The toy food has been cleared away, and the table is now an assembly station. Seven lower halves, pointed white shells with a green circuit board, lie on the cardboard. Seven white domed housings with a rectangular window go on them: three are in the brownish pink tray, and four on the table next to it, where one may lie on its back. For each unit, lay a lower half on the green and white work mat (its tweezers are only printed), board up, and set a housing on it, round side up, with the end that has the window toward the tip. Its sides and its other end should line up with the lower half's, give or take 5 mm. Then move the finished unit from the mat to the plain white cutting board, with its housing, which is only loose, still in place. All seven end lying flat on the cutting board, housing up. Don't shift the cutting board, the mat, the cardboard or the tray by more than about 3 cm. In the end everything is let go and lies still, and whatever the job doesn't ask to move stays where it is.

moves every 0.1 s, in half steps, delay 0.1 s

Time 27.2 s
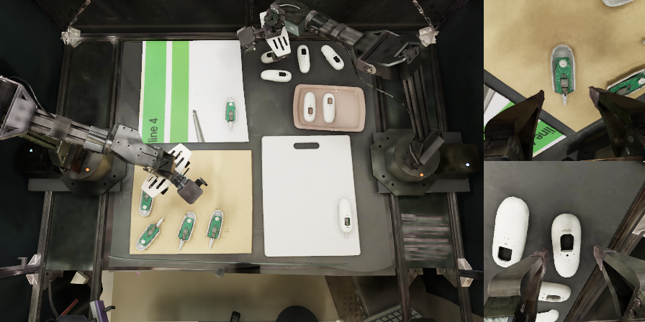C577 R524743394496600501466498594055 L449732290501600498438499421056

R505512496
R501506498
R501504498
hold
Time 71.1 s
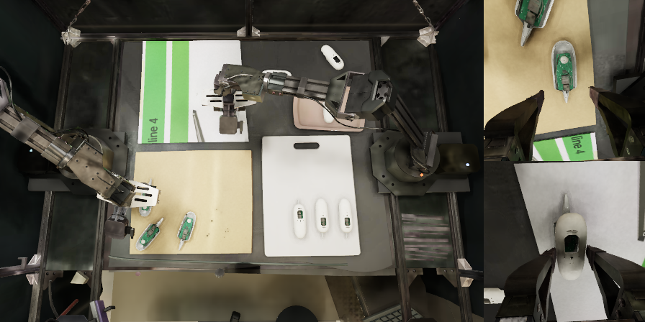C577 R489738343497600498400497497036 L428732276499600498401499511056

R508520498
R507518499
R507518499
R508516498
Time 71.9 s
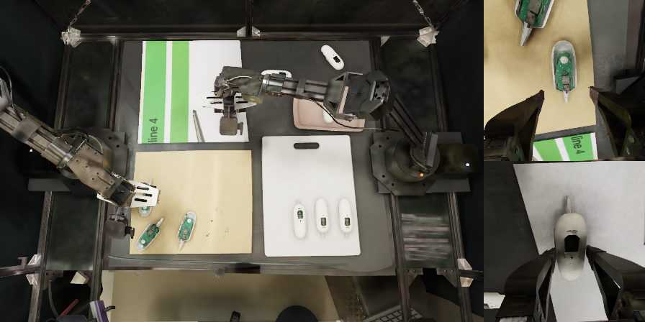C577 R490740343499600497400499497036 L428732276499600498401499511056

hold
hold
hold
R500502500500500500520 L502520501
R499502502499500502520 L502540501
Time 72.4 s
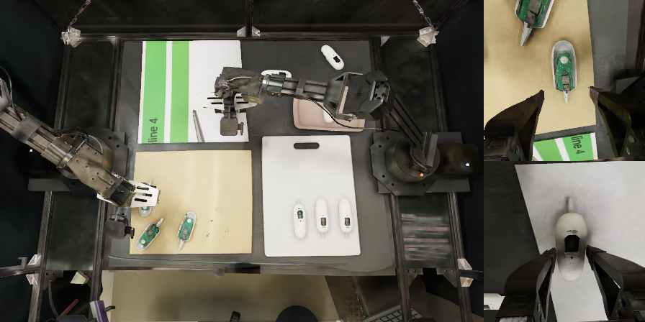C577 R490741343499600497400499497039 L428733276499600498401499511056

R500502500499500502507 L500550500
R500504500 L500552500
R499508497 L500542500
R497514496501500498500 L499532502
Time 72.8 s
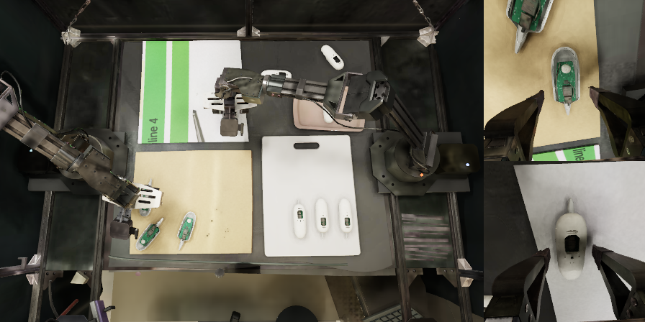C577 R490741342499600497400499497051 L428740276499600498401499511056

R497512496 L499518502
R498510495 L499508502
R497502496 L499504502
L499504502
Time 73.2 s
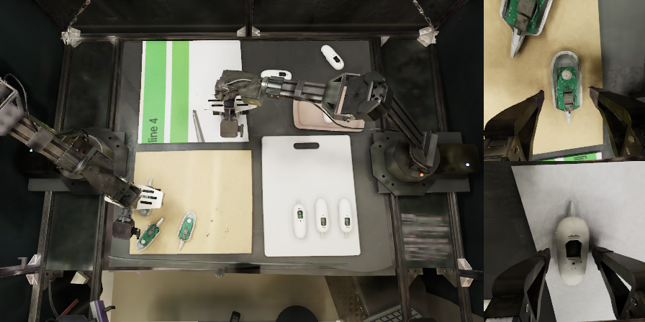C577 R490744342500600497400500498051 L428743276499600498401499511056

hold
hold
hold
hold
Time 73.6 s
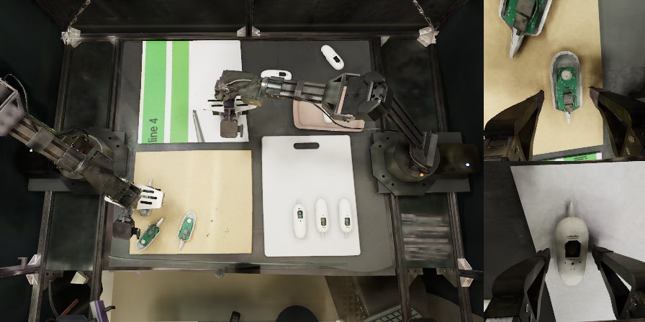C577 R490744342500600497400500498051 L428744276499600498401499511056

hold
R498500499500500500480 L502500501500498500475
R498500499500500500480 L500500500500498500475
R498498499500500500489 L500500500500500500486
R498498499500500500495
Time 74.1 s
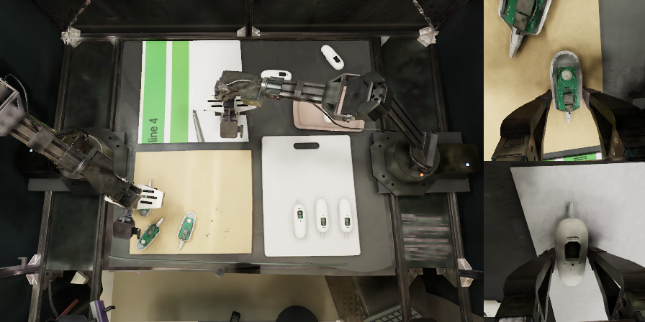C577 R490744342500600498400500498037 L428744276499600498401499511036

R500500500500500500495
R498500499499500502495
R497456501499500502505 L500456500500500500506
R500412500 L500416500
R506414485 L517422511
R507430470 L531448522
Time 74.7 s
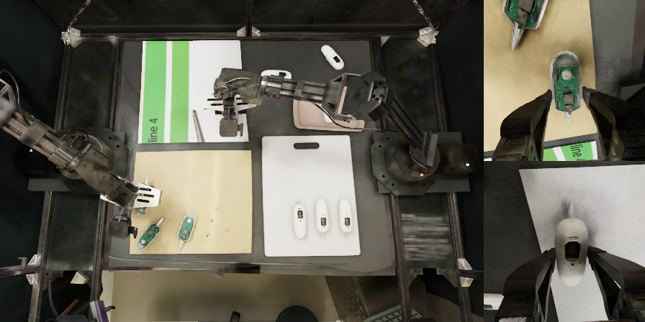C577 R491741342502600497400502498037 L427738277498600499401498511036

R524458427 L563474552497496496500
R543476391 L585486578499492497500
R552484367 L605492600499490497500
R558486359 L610494607499492497500
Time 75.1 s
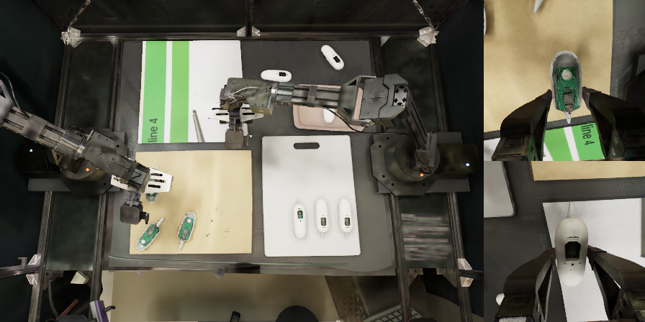C577 R496733329501600497400501499037 L437733288498600499400498510036

R560490360 L614494609497492496500
R564492362501496503500 L614494609497492496500
R564492366 L615494610499492497500
R563494363 L614492609499494497500
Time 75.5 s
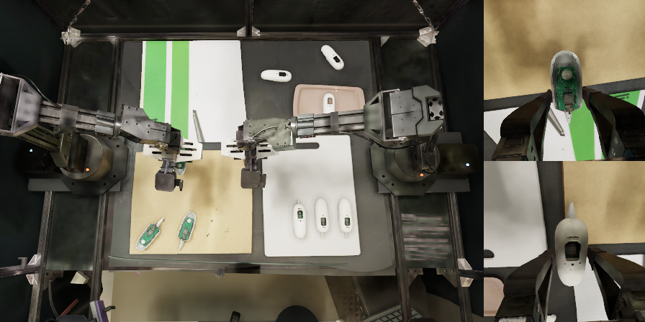C577 R506732303500600498400500498037 L456733307499600498400499505036

R563494363 L614490609499494497500
R564496366 L613492611499494497500
R561498371 L610506607499494497500
R561502376 L608522604499494497500
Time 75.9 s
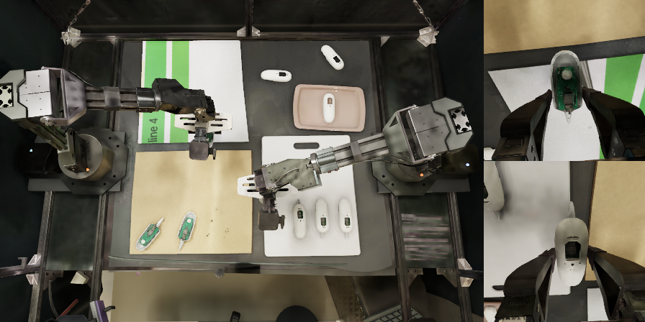C577 R517732278500600499400500497037 L475734327498600498400498501036

R546516407 L585532578500496496500
R533526436 L563534555
R515538472 L538526527
R507552495 L523518512
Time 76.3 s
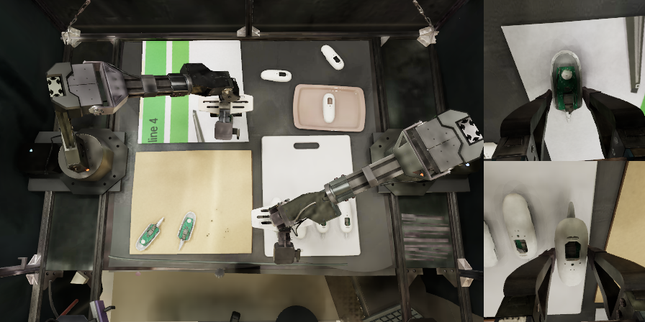C577 R524734261499600498400499496037 L487742340497600497400497498036

R504552505 L514506503
R503546506 L512500502
R502534508 L510496503
R505526507 L510494503
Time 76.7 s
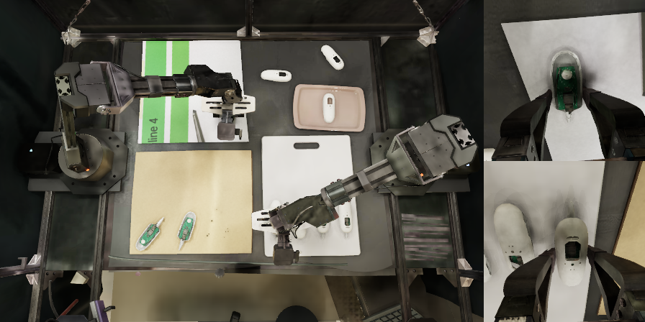C577 R524741261498600498400498496037 L488744341498600498400498499036

R507518508 L510494503
R505512507 L510494503
R505510507 L510494503
R505510507 L510494503
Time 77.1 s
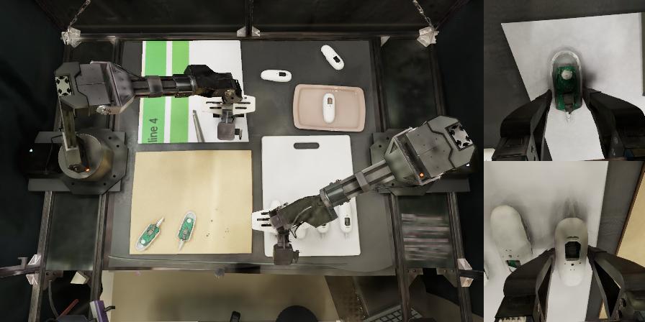C577 R524742261498600498400498496037 L488744341498600498400498499036

R502510508 L510494503
R503508506 L510494503
R503504504 L510494503
L510494503
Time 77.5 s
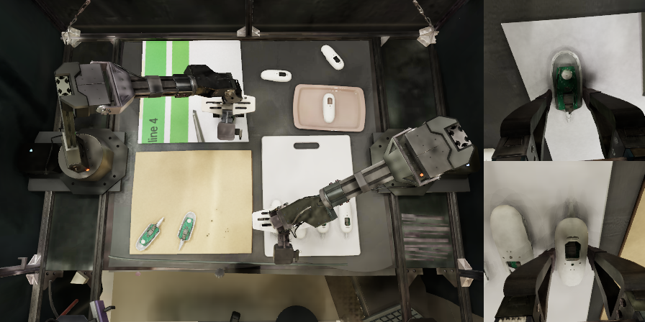C577 R525743261499600499400499496037 L488744341498600498400498499036

L510494503
L510494503
R498502504500500500516 L504496500500500496521
R499502502500500500516 L500498500500500496521
R499460502500500500510 L500450500499500497512
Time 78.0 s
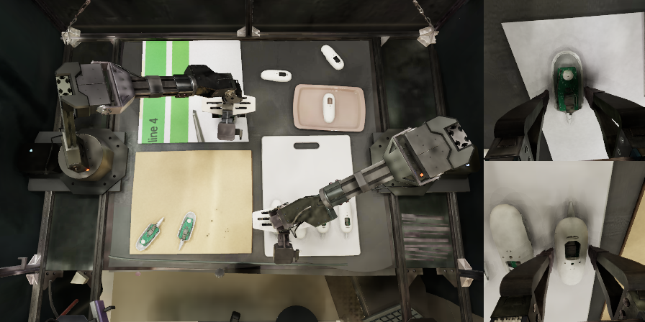C577 R525744261499600499400499496046 L489745341499600498400499499049

R501416498 L496406500
R495414497 L493406483
R489436494497500505500 L498424467502504492500
R491466513497506505505 L484452421502510492500
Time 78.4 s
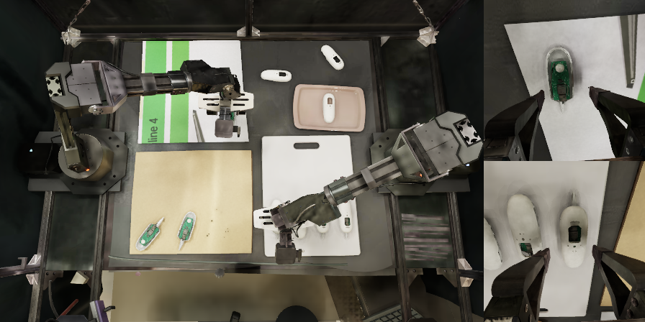C577 R526735262502600500400502497051 L486737340496600497400496498055

R492476532497514505505 L470468379501514494500
R495482577497534505500 L462474352501518494500
R500488614498548504500 L457478345501518494500
R499490640498556504500 L451480344501518494500
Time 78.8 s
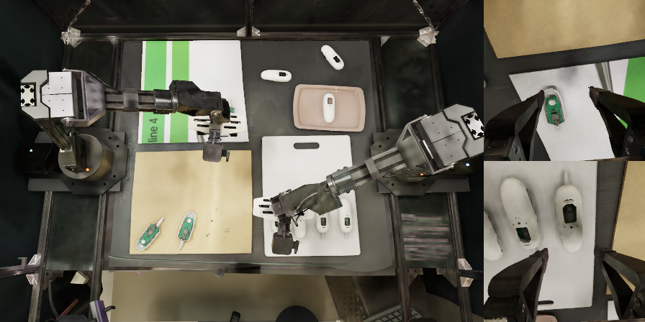C577 R526733270500600499400500509055 L480734320497600497400497505055

R501490649498560504500 L450482345501518494500
R503492650498562504500 L450484345500518496500
R504492648498562504500 L450484345500518496500
R504492648499560502500 L450486345500518496500
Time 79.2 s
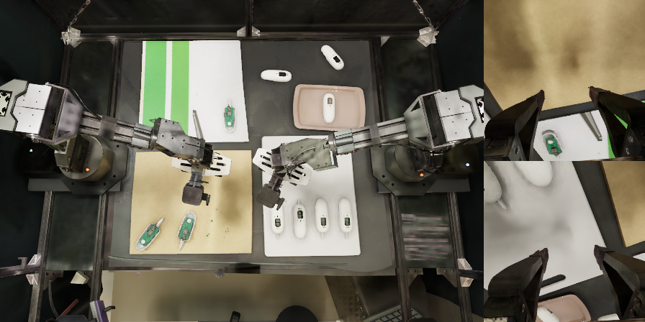C577 R526733297499600499411500545055 L471734293497600498401498514055

R504492648499560502500 L451486344500518496500
R504492648499560502500 L450488350500518496500
R500492650498562504500 L449488354499518497500
R498494651499562502500 L464490387499514497500
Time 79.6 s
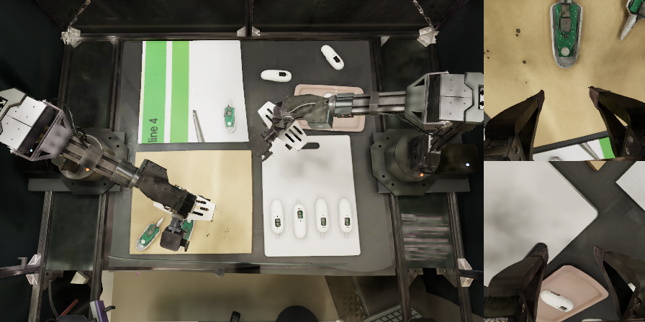C577 R527732323499600499434500575055 L461733267498600499403498524055

R495494652499562502500 L479490418497510496500
R495494652499560502500 L493492455
R495494652501560503500 L503490479
R495496647501558503500 L505488487
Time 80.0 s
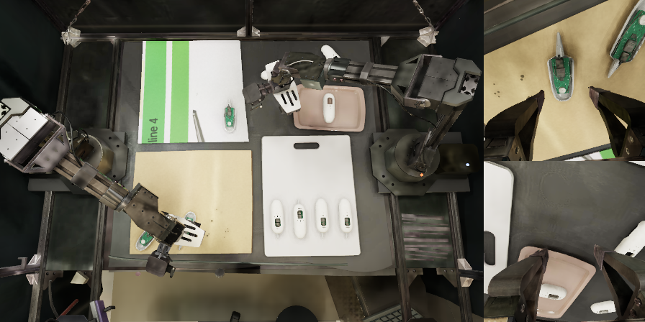C577 R528732346499600499463501593055 L457734255497600500404498529055

R495498643501556503500 L507488488
R495502611501542503500 L507488488
R493504580503530504500 L504488488
R490500540503514504500 L503492490
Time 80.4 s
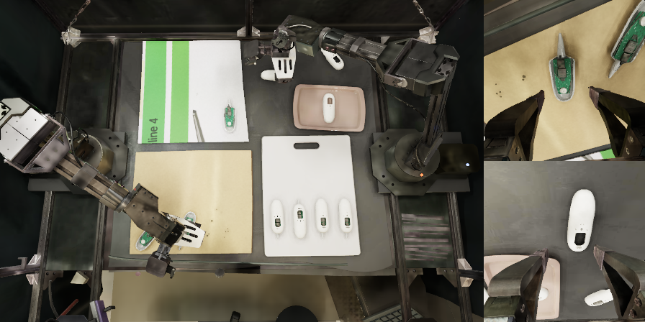C577 R529734372500600499500501600055 L457733254498600499404498529055

R487494516503504504500 L502492492
R488490505 L502494496
R487488502 L501496498
R487488502 L500496500
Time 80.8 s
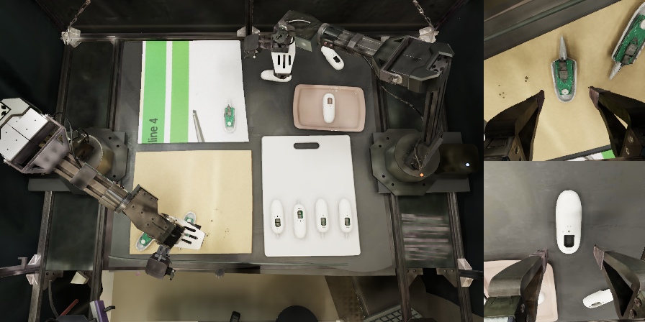C577 R529735375499600500504500600055 L457733254498600499404499529055

R492490502
R493494501
R496496500
R496496498
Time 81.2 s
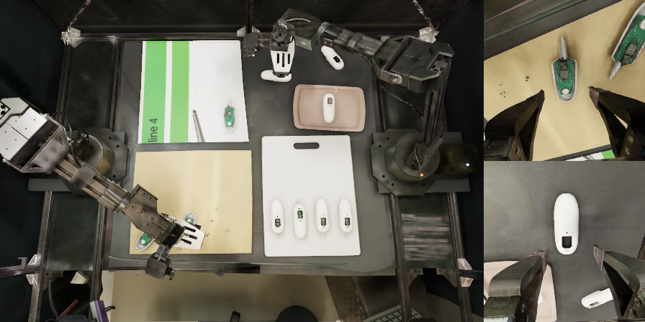C577 R528734376498600500504500600055 L457732253499600498404499529055

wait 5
R497518496
R497540496
R500556496
R506566494
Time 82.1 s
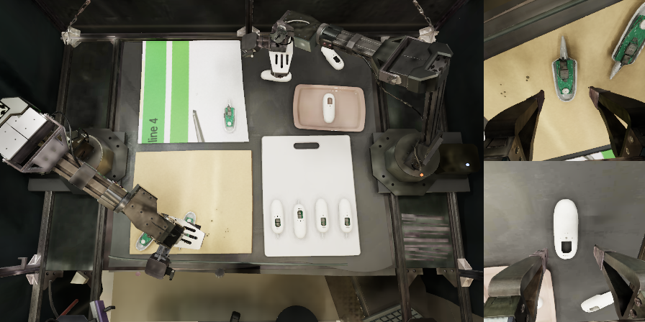C577 R526736376496600502504499600055 L457732253499600498404500529055

R508556493
R507546495
R508532493
R508522493
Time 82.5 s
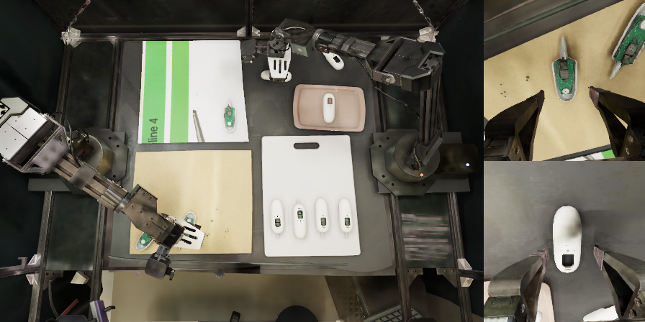C577 R526743376496600502504498600055 L457732253499600498404500529055

R510516494
R510516494
R510516494
R507510495
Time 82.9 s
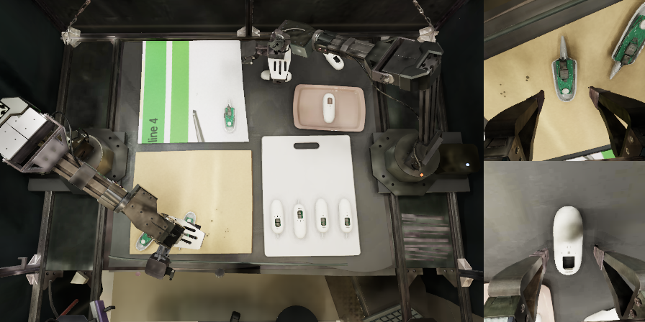C577 R526744376497600501504499600055 L457732253499600498404500529055

R506506497
R503502499
hold
hold
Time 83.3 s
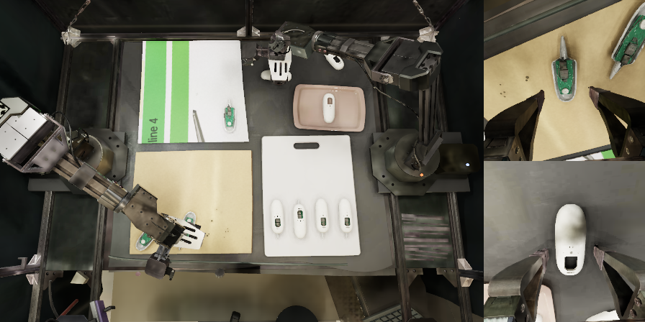C577 R527745375498600501504500600055 L457732253499600498404499529055

R500502500498502499475
R500502500500502500475
R499498502500500500486
R499496502500500500495
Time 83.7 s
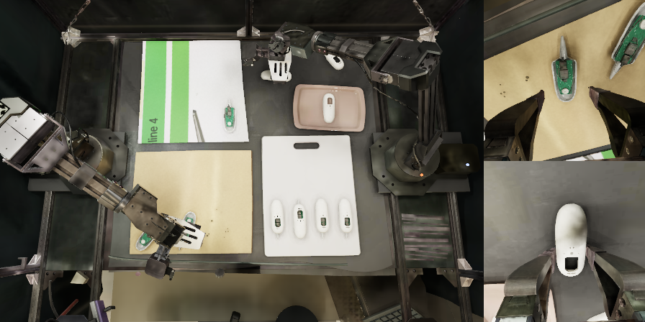C577 R527746375498600500504500600036 L457732253499600498404499529055

R499496502500500500495
R498496504501500503495
R498448504501500503505
R498400504
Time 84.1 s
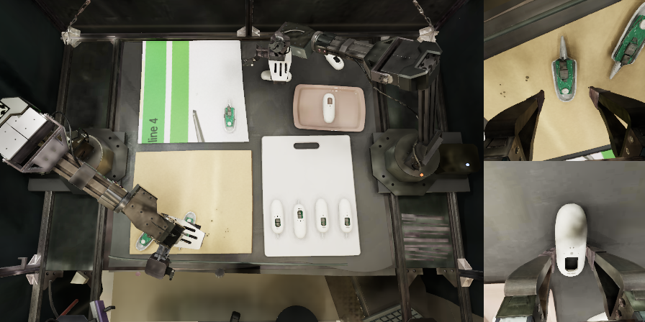C577 R527745375499600500504500600036 L457732253499600498404499529055

R486402492502486501500
R477430483503472504500
R459464457503438504500
R440472434503410504500
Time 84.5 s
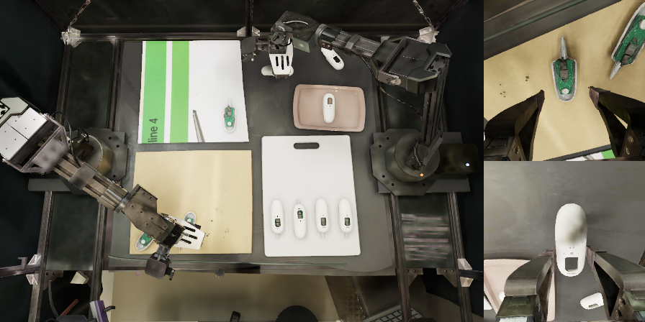C577 R526734373500600499492501600036 L457732253499600498404499529055

R428476415503394504500
R423478411501388503500
R425480412501386503500
R427486413502386501500
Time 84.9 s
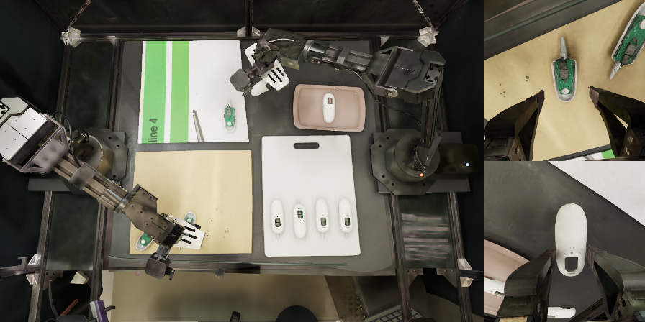C577 R517732361499600498440501580036 L457732253499600498404499529055

R430492414500390500500
R432494415500394500500
R449496434500420500500
R464496453500446500500
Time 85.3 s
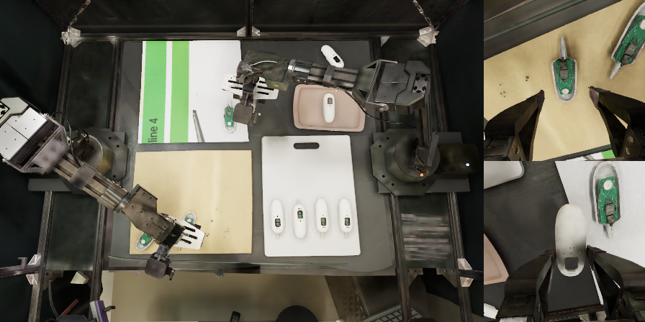C577 R505730347500600497402500521036 L457732253499600498404499529055

R480496478500472500500
R492498493500490500500
hold
hold
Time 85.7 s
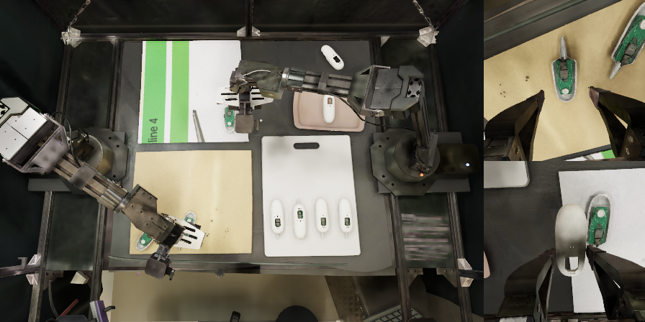C577 R501730341500600497400500498036 L457732253499600498404499529055

hold
R488502501
R478504499
R456512497
R438518493
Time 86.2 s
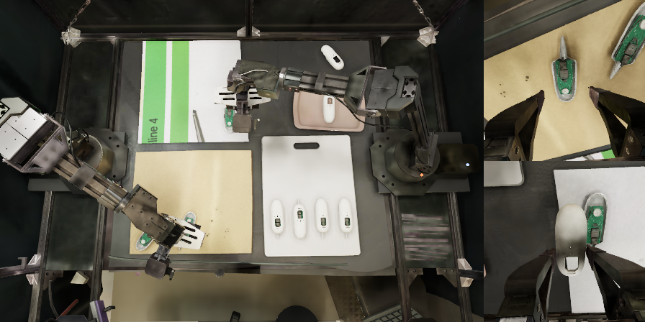C577 R498731342500600497400500498036 L457732253499600498404499529055

R444528490
R457532491
R476520494
R488506496
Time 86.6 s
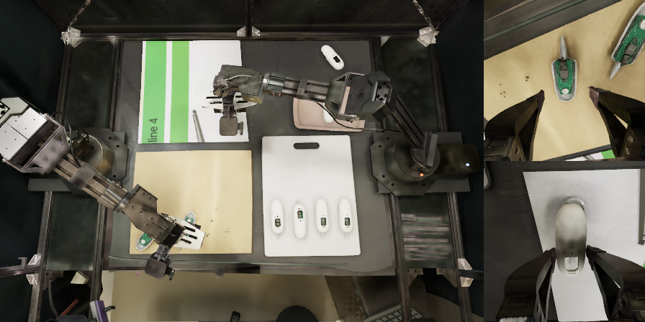C577 R490736341501600497400500497036 L457732253499600498404499529055

R496498495
R497498496
R497508496
R497520496
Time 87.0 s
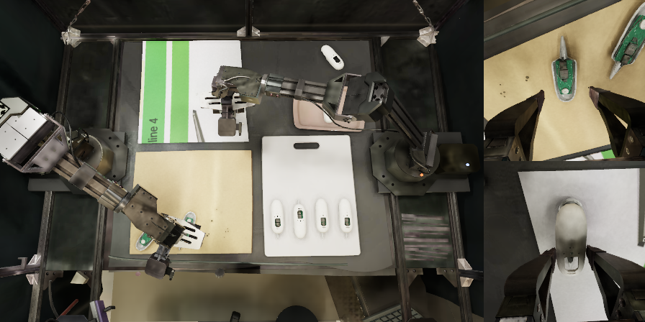C577 R489737341501600497400500497036 L457732253499600498404499529055

R498520495
R501522494
R505516496
R506512494
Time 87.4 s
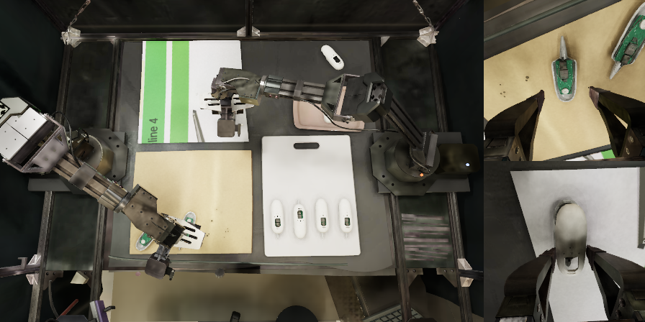C577 R488739341499600497400499497036 L457732253499600498404499529055

R506508494
R506506494
R506506494
R506504494
R504502497
